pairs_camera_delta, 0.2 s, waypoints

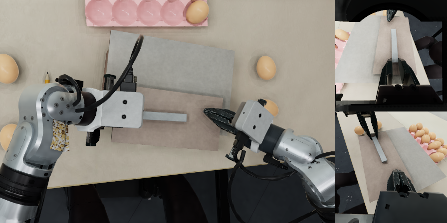R 75 3 653, -84 -38 40, 47 -87 15, 0. L -62 5 615, 55 8 83, -7 100 -5, 14. Camera 699, 30 0 -95

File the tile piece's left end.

R: position x=-5 y=+2 z=+11 rotation rx=-0.7 ry=-0.6 rz=+0.9 | L: position x=-24 y=+26 z=-13 rotation rx=-0.2 ry=+11.3 rz=-2.2 grip=-14
